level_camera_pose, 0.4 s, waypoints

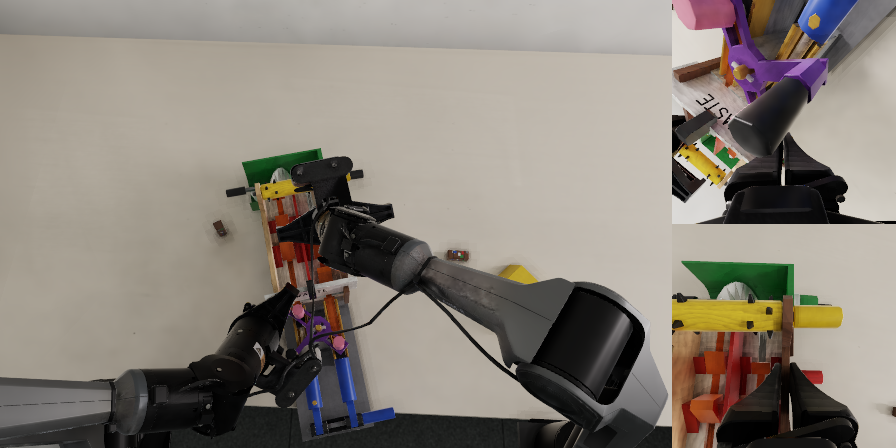R -14 731 312, -10 86 49, 98 0 20, 7. L -102 735 162, 10 82 57, -62 50 -60, 0. Camera 840, -1 93 38, 100 1 0
R497683328490586549598500520007 L474684290510582557438550440000

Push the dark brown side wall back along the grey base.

R497682329490586549598500520000 L475683292
